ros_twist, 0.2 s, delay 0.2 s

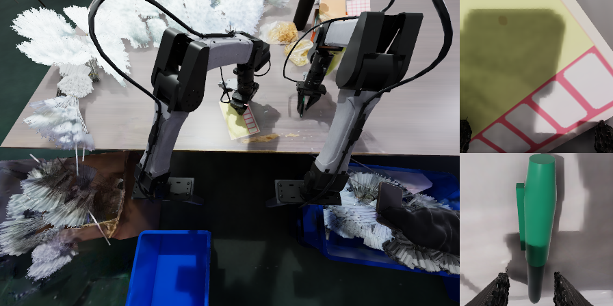R 348 -280 17, -37 6 -93, -23 -97 3, 32. L 356 -38 14, -3 -3 -100, 90 -43 -1, 84. Camera -78 -3 555, 37 4 -93, 3 -100 -3

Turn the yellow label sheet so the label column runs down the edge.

right_twist: {linear: {x: 0.001, y: 0.002, z: 0.002}, angular: {x: 0.00, y: 0.00, z: 0.00}}
right_gripper: {position: 0.031}
left_twist: {linear: {x: 0.001, y: -0.002, z: 0.063}, angular: {x: -0.02, y: -0.01, z: 0.00}}
left_gripper: {position: 0.084}
